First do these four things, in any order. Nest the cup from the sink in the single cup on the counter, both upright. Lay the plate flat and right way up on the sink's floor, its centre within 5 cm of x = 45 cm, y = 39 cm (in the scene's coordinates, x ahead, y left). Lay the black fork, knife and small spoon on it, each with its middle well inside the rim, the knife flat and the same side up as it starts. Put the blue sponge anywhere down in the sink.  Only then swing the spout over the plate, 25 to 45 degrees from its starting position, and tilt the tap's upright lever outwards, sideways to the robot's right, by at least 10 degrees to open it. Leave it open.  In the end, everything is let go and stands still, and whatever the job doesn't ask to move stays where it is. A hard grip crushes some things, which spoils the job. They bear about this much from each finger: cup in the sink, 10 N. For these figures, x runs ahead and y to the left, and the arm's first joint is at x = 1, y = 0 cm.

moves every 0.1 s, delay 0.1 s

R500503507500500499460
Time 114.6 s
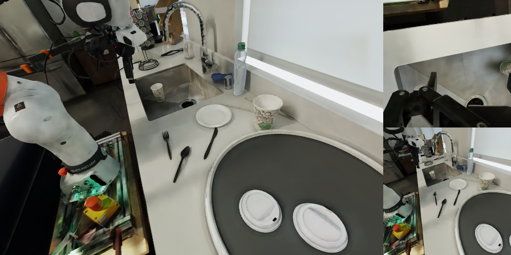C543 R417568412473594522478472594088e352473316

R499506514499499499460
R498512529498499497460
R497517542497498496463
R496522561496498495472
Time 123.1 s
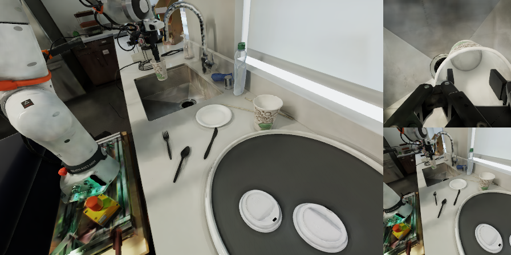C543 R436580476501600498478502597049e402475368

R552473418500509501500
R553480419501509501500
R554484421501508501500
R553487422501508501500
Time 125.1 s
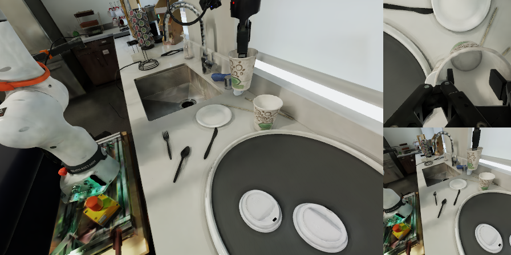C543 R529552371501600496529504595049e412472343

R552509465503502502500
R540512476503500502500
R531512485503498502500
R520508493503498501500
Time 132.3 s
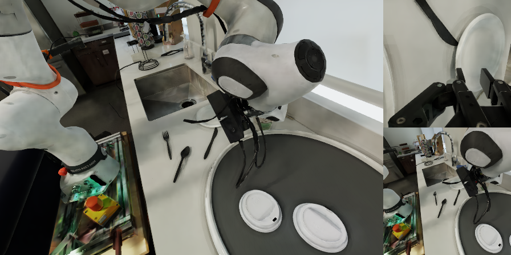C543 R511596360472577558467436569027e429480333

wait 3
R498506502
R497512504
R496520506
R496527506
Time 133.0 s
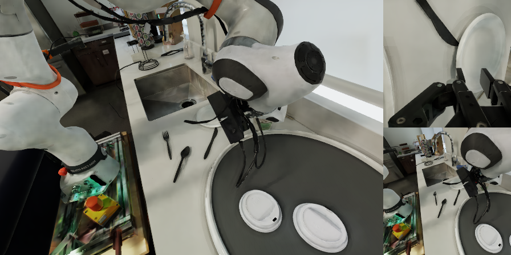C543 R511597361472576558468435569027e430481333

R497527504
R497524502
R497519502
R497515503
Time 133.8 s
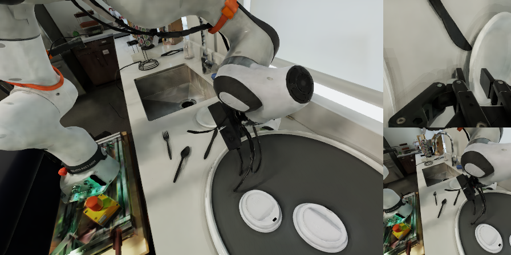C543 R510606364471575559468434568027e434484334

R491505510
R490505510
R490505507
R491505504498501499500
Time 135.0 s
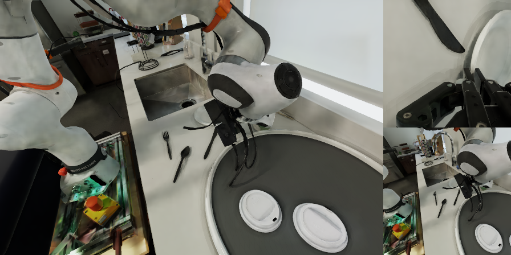C543 R508607367472576558467435569008e432483335

R499503498
R500503498
R500502498
R501502498
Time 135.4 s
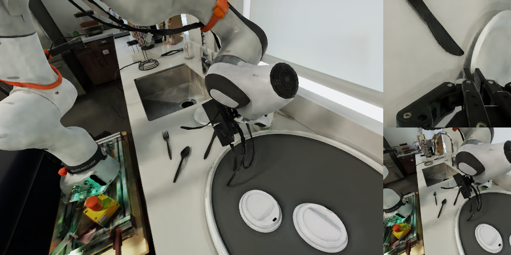C543 R508607367473576558468436569008e431482335

R501502498
R501502498
R501502498
R501502499
R501502499
R501502499
R501502499
R501494500
R502486501499499500493
R502469505
R502452509498498500493
R492437527498497500493
R481428544497496500493
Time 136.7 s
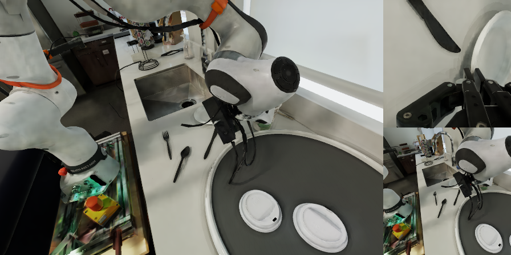C543 R508603368473577557466437569007e429480336

R465441563497496500494
R449458575497496500494
R438477581497497501494
R436488581496498500494
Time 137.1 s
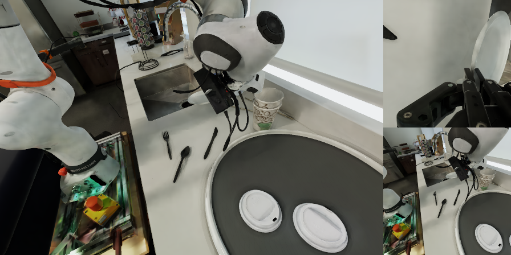C543 R501590386471579554461438568007e419475340

R438492581497500500494
R440491580498500499494
R441490579498500499494
R442489578
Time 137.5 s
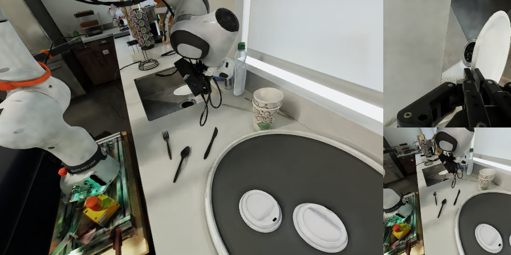C543 R484591411468581550457441568007e410471345

R443492578498501499494
R444496578498501499494
R449514572499500499494
R453531567
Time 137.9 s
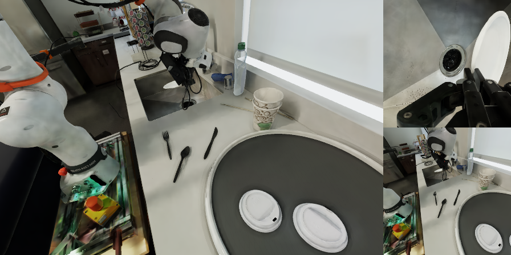C543 R467593434469583547454444569007e406471350

R464555552500501501494
R474574541499502502494
R484582530500502503494
R490584526501502503494
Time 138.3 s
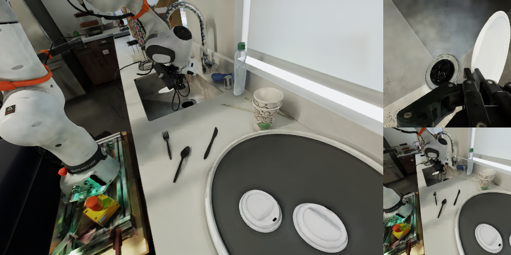C543 R455609447470585544452447570007e411475359

R496572526503502503494
R499560527504502502494
R502544527504502502494
R503532526505502501494
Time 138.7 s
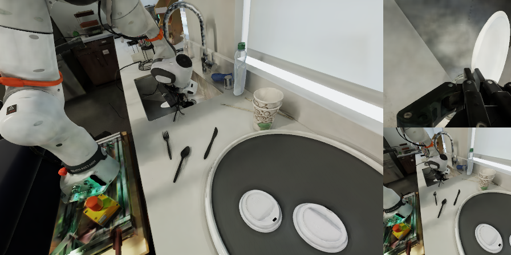C543 R451634449469585543453447571007e425486368

R504521524505502501494
R505514523505502501494
R505508521504502501494
R505507518504502501494
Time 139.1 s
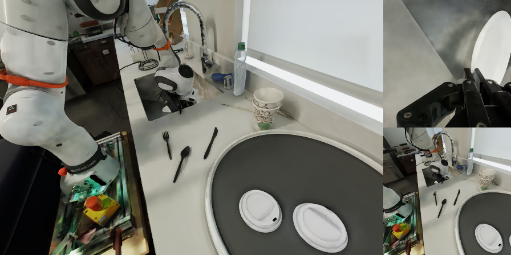C543 R451643451469585543453447570007e431493372

R504507516503502501494
R503507515503502501493
R503506515503502501493
R502505514503502501493
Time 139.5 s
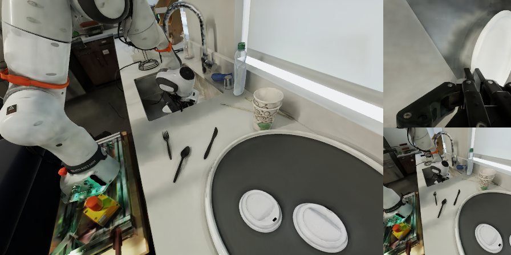C543 R451645452469584544453446570007e432495373

R502503514503503501514
R502501514503503501507
R502500514503502501507
R502496515503502501500
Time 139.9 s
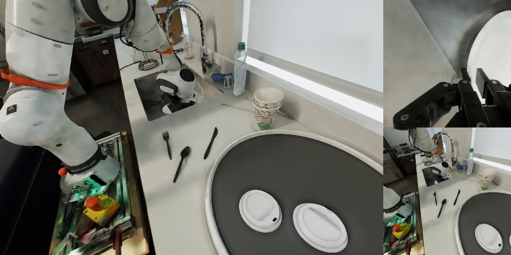C543 R451648451469585543453447570015e433497374

R503492517504502501500
R504490515503502501500
R503492510502502501500
R502496504
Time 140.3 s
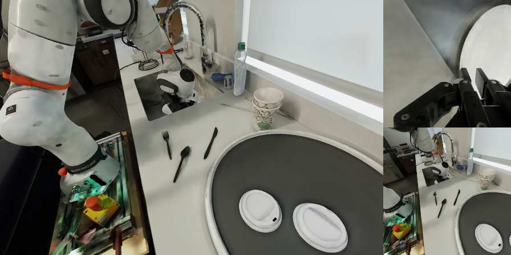C543 R452647455469584546453445569014e434498374

hold
R498500498
R497500498
R498500497500500501511
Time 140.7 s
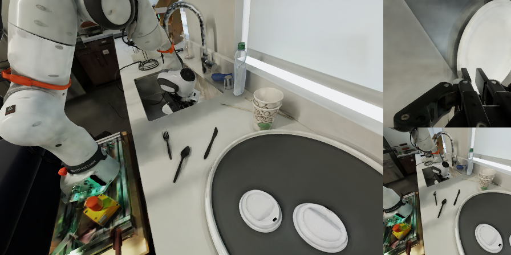C543 R453646455470583547454445569014e434498374

R500500495500500501511
R500499495500500501509
R500499495
R498499496
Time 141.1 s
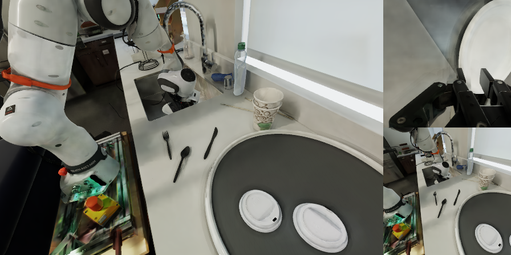C543 R453647455470583547455444570026e434498373

R497499497
R496499497
R497499497
R498499497
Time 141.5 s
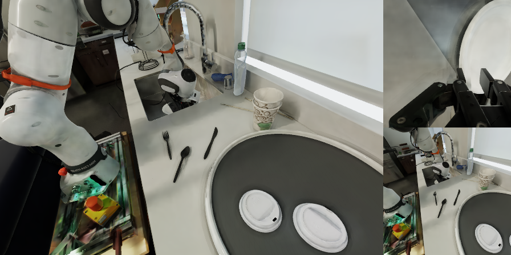C543 R453647455469583547455444570026e435498373

R499499498
R500498498
R500498498
R500498499
R500498499
R500498499
R500498499
R500498499
hold
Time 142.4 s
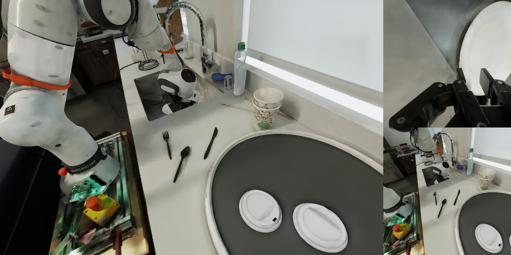C543 R452647454469583547455444569026e435498373

hold
hold
hold
hold
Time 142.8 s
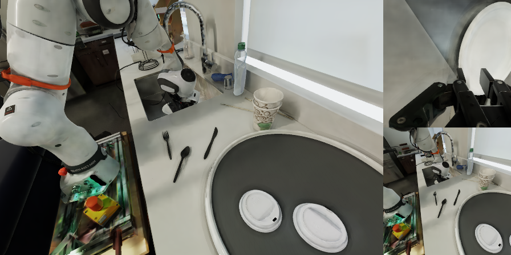C543 R452646454469583547455444569026e434497373

hold
R503494496
R505488493
R507471489495502498500
R507457487491504497500
R506436484484507495500
R502419484479509493500
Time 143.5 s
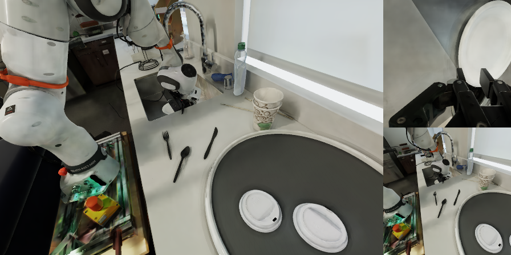C543 R456640451471585544455447572026e429492371

R500407480475512492500
R499400476474515491500
R503406460475522492500
R509415445477527493500
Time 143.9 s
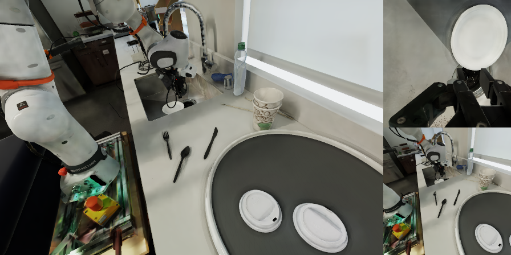C543 R458615447481595524459470586026e411477365

R515437427481534495500
R519455417484538496500
R520475410489541496500
R520486408492542497500
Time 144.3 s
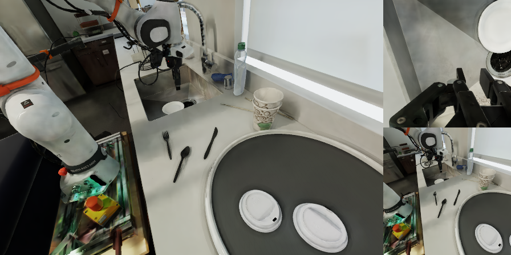C543 R463595426490599509488490599026e396468349

R520492408493542497500
R519493408494542497500
R515494409494543497500
R510494409494545497500
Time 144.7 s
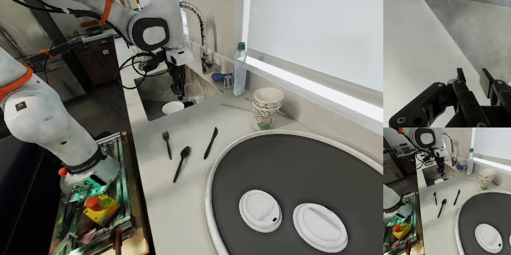C543 R469593400494600504525497597026e389466338

R498497410494546498512
R488499411495548499512
R477502417495547500511
R469504423495545501500
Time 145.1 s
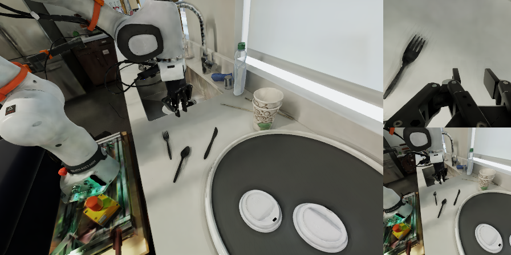C543 R469594368494600500570504571037e379465330

R467504437496539501500
R468504449497533501500
R477501464498525500500
R484499475498519499500
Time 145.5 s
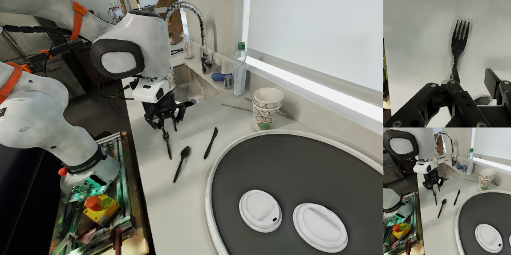C543 R458597348490599499591510540038e367467326

R494497486498512499500
R501496492498507498500
R505495496498503498500
R507495497498502498500
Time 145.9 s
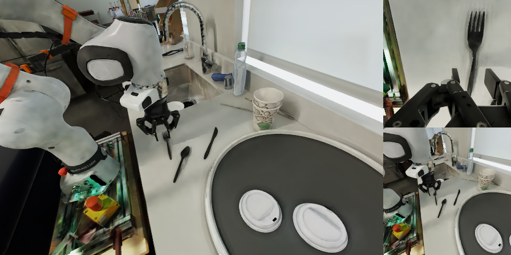C543 R454598344489599500595511529038e361468326

R508495497
R508495497
R508496498
R507496499
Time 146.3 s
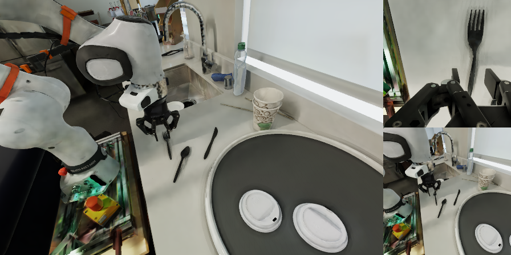C543 R454598343490599499596510528038e361468326

R506497500
R504498500
R502500500
hold
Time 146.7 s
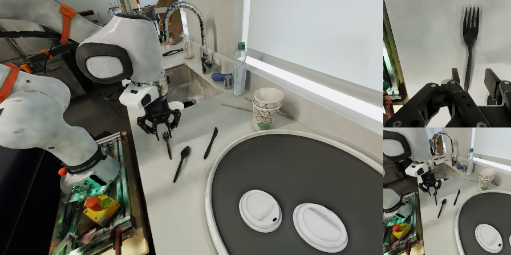C543 R455597343491600499596509527038e361468326

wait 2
R499508502500500501493
R498514503500500501493
R498520504500501501494
R499525505
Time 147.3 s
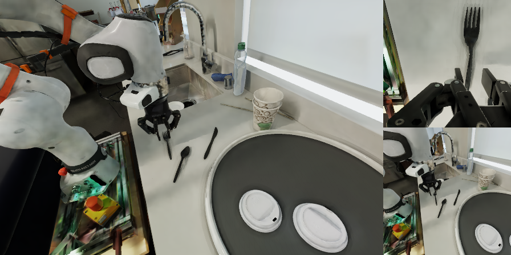C543 R455598343490600498596510527031e362468326

R499526505
R498524504
R499520504
R499517504
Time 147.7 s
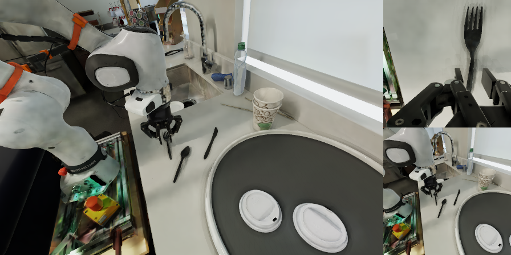C543 R455603344489599498596511527031e368467328

R499514504
R499512504
R498510504
R498509504
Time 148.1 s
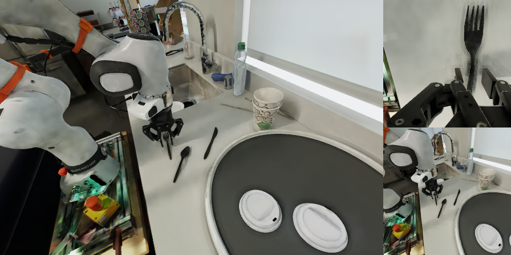C543 R455606343489599497596511527031e371466329

R498507504
R498506504
R498505504501500499469
R498505504501500499469
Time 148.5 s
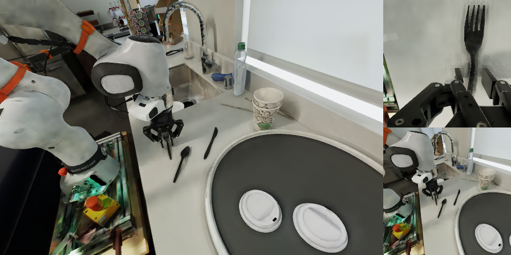C543 R455607344489599497596511527030e373466329

R498504504501500500472
R499503504501500500481
R500501504501500500490
R500500504501500500495
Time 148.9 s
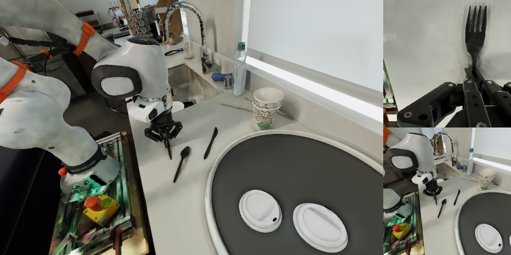C543 R455608344490599498596511527006e373466329

R499501503501500500495
R499501502501500500495
hold
hold
